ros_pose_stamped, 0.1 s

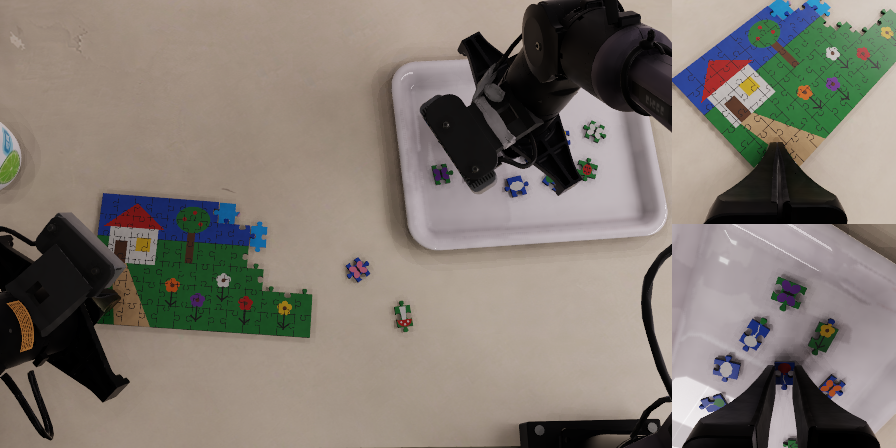R 320 -224 22, 0 -1 -100, 84 54 0, 13. L 149 137 15, 33 -41 -85, -74 -67 3, 0. Camera -6 4 836, 28 -9 -96, 2 -100 9
right_pose: {position: {x: 0.3205, y: -0.2242, z: 0.0216}, orientation: {x: 0.480, y: 0.877, z: -0.003, w: 0.002}}
right_gripper: {position: 0.0132}
left_pose: {position: {x: 0.1485, y: 0.1370, z: 0.0152}, orientation: {x: 0.881, y: -0.386, z: 0.244, w: 0.124}}
left_gripper: {position: 0.0000}

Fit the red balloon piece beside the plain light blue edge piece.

right_pose: {position: {x: 0.3212, y: -0.2238, z: 0.0378}, orientation: {x: 0.644, y: 0.765, z: 0.002, w: -0.002}}
right_gripper: {position: 0.0064}
left_pose: {position: {x: 0.1438, y: 0.1430, z: 0.0095}, orientation: {x: 0.887, y: -0.384, z: 0.228, w: 0.118}}
